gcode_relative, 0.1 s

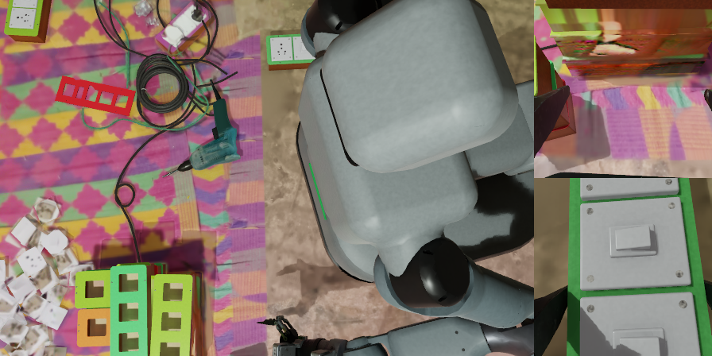R -107 -463 48, 50 -12 -86, -23 -97 0, 101. L 300 329 229, 78 -23 -59, -29 -96 -1, 101. Camera 213 117 1421, -4 -16 -99, -96 27 0

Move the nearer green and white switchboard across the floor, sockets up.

T1 G91 G1 X0.5 Y-0.3 Z-2.5
